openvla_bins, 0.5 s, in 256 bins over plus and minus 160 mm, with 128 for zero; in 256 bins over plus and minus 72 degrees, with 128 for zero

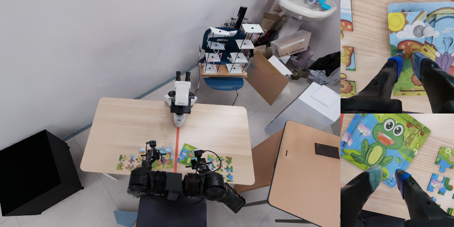R 170 307 1220, -8 -4 100, 99 -15 7, 20. L -110 294 1298, -2 26 96, 100 -6 4, 11. Camera 1319, 1 -46 -89

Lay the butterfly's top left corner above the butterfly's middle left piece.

128 128 128 128 128 128 58 30 118 129 128 132 136 12
